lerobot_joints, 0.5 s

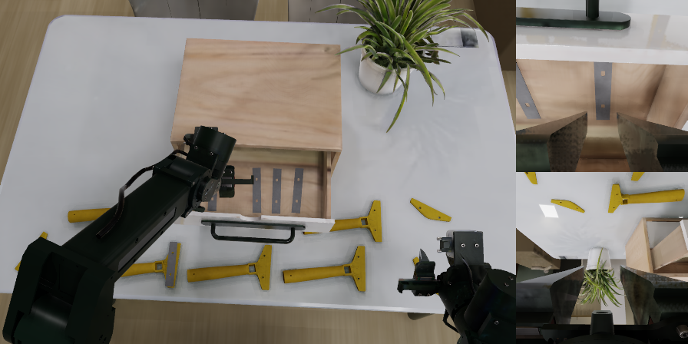R joints -19 69 21 8 -13 -13, 311 -318 233, 75 0 -66, 0 100 1, 44. L joints -23 126 89 -29 -9 -22, 468 86 178, 38 0 -92, 0 100 0, 29. Camera 154 -14 969, 39 1 -92, 1 -100 -1
{"right_j1.pos": -18.7, "right_j2.pos": 69.0, "right_j3.pos": 21.3, "right_j4.pos": 7.8, "right_j5.pos": -13.5, "right_j6.pos": -12.7, "right_grip.pos": 52, "left_j1.pos": -22.9, "left_j2.pos": 125.9, "left_j3.pos": 88.5, "left_j4.pos": -29.2, "left_j5.pos": -9.1, "left_j6.pos": -21.6, "left_grip.pos": 34}

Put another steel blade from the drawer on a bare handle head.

{"right_j1.pos": -18.7, "right_j2.pos": 69.0, "right_j3.pos": 21.3, "right_j4.pos": 7.8, "right_j5.pos": -13.5, "right_j6.pos": -12.7, "right_grip.pos": 52, "left_j1.pos": -22.8, "left_j2.pos": 129.2, "left_j3.pos": 86.2, "left_j4.pos": -23.5, "left_j5.pos": -9.1, "left_j6.pos": -21.6, "left_grip.pos": 35}
